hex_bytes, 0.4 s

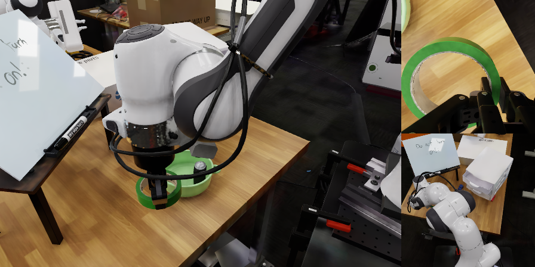R -84 460 414, 0 100 0, 20 0 -98, 14. Camera 599, 0 57 82, 100 0 0

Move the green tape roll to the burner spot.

6F08EDAD27FD80282CFED
